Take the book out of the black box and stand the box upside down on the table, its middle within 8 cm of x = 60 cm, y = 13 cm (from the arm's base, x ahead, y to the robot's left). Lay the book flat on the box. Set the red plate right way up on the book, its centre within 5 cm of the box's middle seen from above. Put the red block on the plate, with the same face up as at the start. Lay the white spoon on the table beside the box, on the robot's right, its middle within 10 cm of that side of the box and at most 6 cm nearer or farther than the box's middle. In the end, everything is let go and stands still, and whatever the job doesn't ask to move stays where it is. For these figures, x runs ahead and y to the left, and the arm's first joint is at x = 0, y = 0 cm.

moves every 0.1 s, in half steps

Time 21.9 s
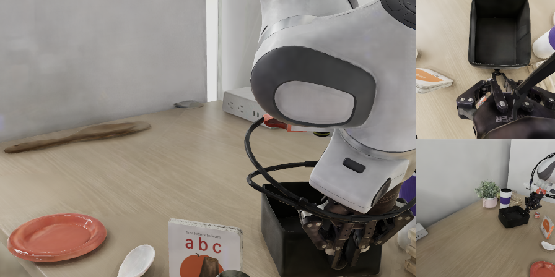C518 R541592415495591541599499514020e453461362

R496516499
R496476496489500500490
R496436496479500499490
R496438496479500499490
R491440495484502502490
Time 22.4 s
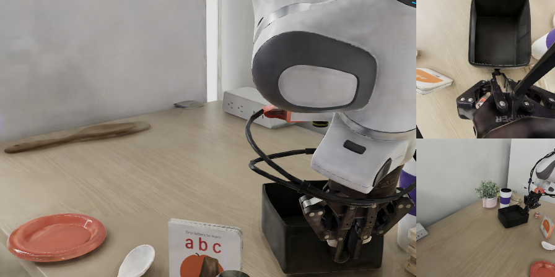C518 R542591416496593536599498515020e452461364

R490452488492504503490
R488464478493504504490
R488468475493504504490
R488470478493504504490
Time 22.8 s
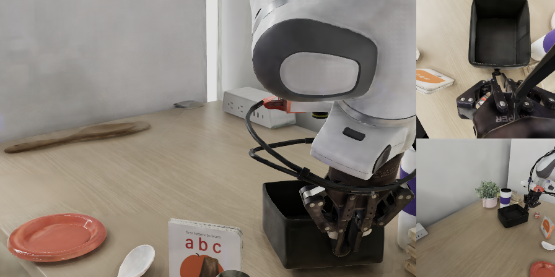C518 R542588416496594533599499515019e451460364

R488470483496504504490
R487478490
R487488493499502501486
R489500497
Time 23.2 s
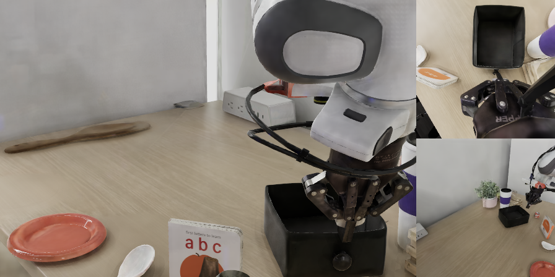C518 R541584414495594532599500513000e449457363

R493506499
R499508499
R503506500
R507504501
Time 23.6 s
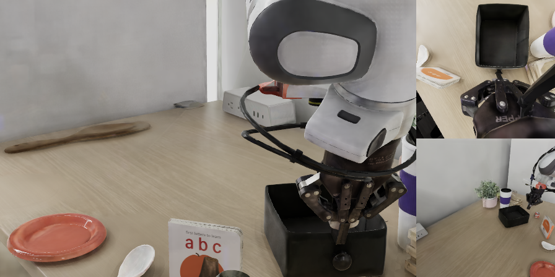C518 R539584414494595532599501513000e448457363

R509502503
R509502503
R509502503
R509502503
R506502503
R506502503
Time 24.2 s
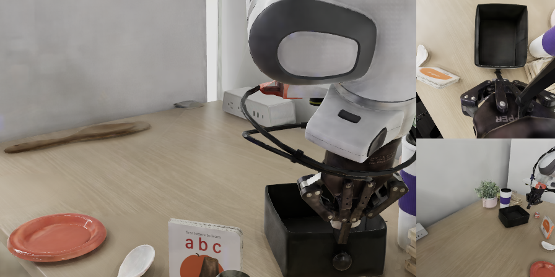C518 R540584414495595532599501513000e448457363

R504504501
R504504501
R504504501
R504504501
R504504501
R506504497510500501520
R507504493520502502520
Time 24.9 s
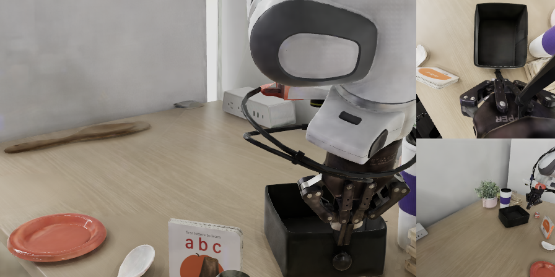C518 R540585414495594533599501513008e449457363

R510504490528502502538
R511504486533502503528
R507512493530502503527
R500518506526500502518
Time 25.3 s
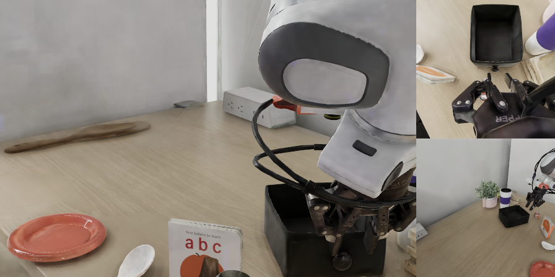C518 R542587411495590543599500510044e452459359

R493524519520498502509
R494524527514498502500
R496520527510498501500
R501516525508498500500
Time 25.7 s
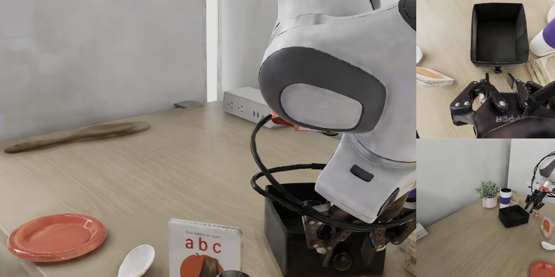C518 R541591413493588546599502511049e454461359

R503510520508500497500
R503510517508500497500
R502510516508500497500
R502510516507500498500
